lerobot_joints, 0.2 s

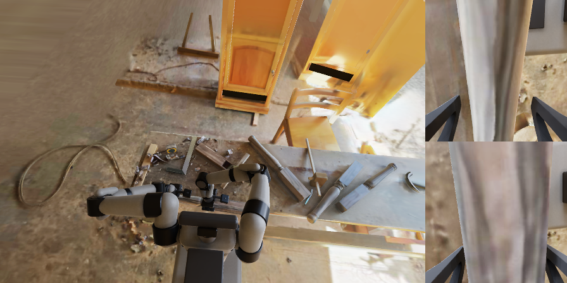R joints -69 7 -98 -98 -94 -74 -23, 240 -1 32, -1 -21 -98, -100 9 -1, 78. L joints -43 82 -80 -131 -4 27 -40, 253 197 29, -3 -23 -97, -100 9 1, 70. Camera -182 -14 1293, 56 3 -83, 7 -100 2
{"right_j1.pos": -68.7, "right_j2.pos": 7.3, "right_j3.pos": -97.9, "right_j4.pos": -98.0, "right_j5.pos": -93.6, "right_j6.pos": -73.6, "right_j7.pos": -23.1, "right_grip.pos": 86, "left_j1.pos": -42.7, "left_j2.pos": 82.2, "left_j3.pos": -79.9, "left_j4.pos": -131.1, "left_j5.pos": -3.7, "left_j6.pos": 26.6, "left_j7.pos": -39.5, "left_grip.pos": 78}

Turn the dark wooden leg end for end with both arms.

{"right_j1.pos": -70.2, "right_j2.pos": 6.7, "right_j3.pos": -98.7, "right_j4.pos": -97.8, "right_j5.pos": -93.6, "right_j6.pos": -72.2, "right_j7.pos": -21.6, "right_grip.pos": 41, "left_j1.pos": -42.5, "left_j2.pos": 82.1, "left_j3.pos": -79.9, "left_j4.pos": -130.5, "left_j5.pos": -4.4, "left_j6.pos": 26.5, "left_j7.pos": -39.2, "left_grip.pos": 32}
